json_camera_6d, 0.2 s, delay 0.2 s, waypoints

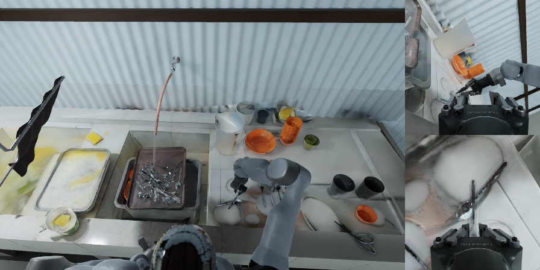R 215 363 1313, 1 66 76, -79 -45 41, 18. L -77 425 1076, 70 -54 47, 31 -36 -88, 41. Camera 1296, -2 -65 -76
{"right": {"position": [0.215, 0.363, 1.313], "rotation": [-0.610, 0.604, -0.514, -0.792, -0.454, 0.407], "gripper": 0.018}, "left": {"position": [-0.077, 0.425, 1.076], "rotation": [-0.646, -0.758, 0.084, 0.311, -0.362, -0.879], "gripper": 0.041}}

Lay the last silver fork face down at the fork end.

{"right": {"position": [0.214, 0.362, 1.312], "rotation": [-0.612, 0.602, -0.513, -0.791, -0.458, 0.406], "gripper": 0.018}, "left": {"position": [-0.076, 0.424, 1.075], "rotation": [-0.696, -0.672, 0.255, 0.171, -0.500, -0.849], "gripper": 0.042}}
